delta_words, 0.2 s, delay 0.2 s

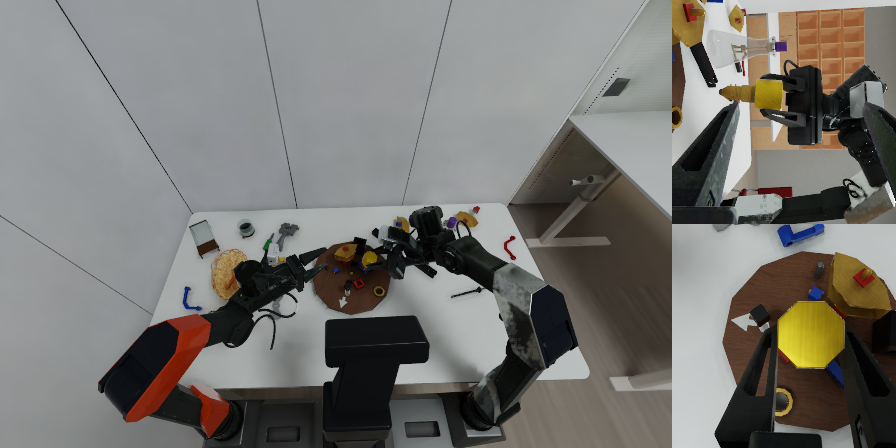R 77 655 393, -83 54 17, 19 -3 98, 33. L -49 617 373, 82 5 57, 8 -100 -3, 72. Camera 831, -2 79 62, 100 2 0

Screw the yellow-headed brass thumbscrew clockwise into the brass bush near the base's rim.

R right 15 down 27 near 8 tipaway 1 ccw 14 tipright 9 close 33 L left 15 down 6 near 8 tipaway 12 cw 2 tipleft 11 open 9
